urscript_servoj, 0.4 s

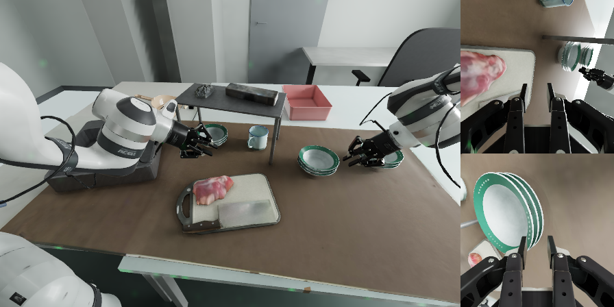R joints 1 -1 -8 -135 47 133 -17, 531 -369 102, 20 52 -83, -33 -76 -56, 29. L joints -20 -23 -9 -150 -77 146 11, 438 138 195, 30 -70 -64, 28 -58 77, 30. Camera -73 3 623, 75 11 -65, 12 -99 -2
servoj([0.0130, -0.0189, -0.1379, -2.3596, 0.8277, 2.3300, -0.2926]) # right
rq_move(170) # right
servoj([-0.3515, -0.4051, -0.1501, -2.6221, -1.3414, 2.5429, 0.1868]) # left
rq_move(167) # left

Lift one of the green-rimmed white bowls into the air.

servoj([0.0137, -0.0166, -0.1355, -2.3568, 0.8571, 2.3415, -0.3156]) # right
rq_move(169) # right
servoj([-0.3567, -0.4210, -0.1487, -2.6324, -1.3668, 2.5482, 0.2097]) # left
